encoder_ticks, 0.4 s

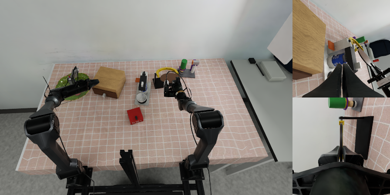R joints 4 102 -46 0 -32 -91, 477 -258 152, 94 5 -34, -34 -4 -94, 6. L joints 15 105 -67 -91 61 58, 456 206 214, 59 -75 -30, -20 -49 85, 0. Camera -158 -44 950, 55 -3 -83, -6 -100 0
2096,3203,1530,2054,1681,1010,6,2216,3240,1289,1016,2743,2711,0

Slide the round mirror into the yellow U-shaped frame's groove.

2098,3223,1510,2056,1680,1008,0,2216,3240,1289,1016,2743,2711,0
